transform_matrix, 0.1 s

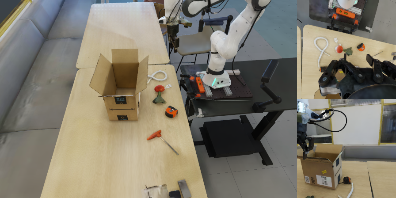R 350 51 412, -12 15 -98, -20 97 17, 68. Camera 578 1097 1104, -4 -67 -74, -100 6 0
matrix: -0.974 -0.197 -0.116 0.350 -0.213 0.966 0.148 0.051 0.082 0.168 -0.982 0.412; gripper: 0.068

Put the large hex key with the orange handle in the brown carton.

matrix: -0.981 -0.183 -0.063 0.353 -0.190 0.970 0.148 0.075 0.034 0.157 -0.987 0.397; gripper: 0.042
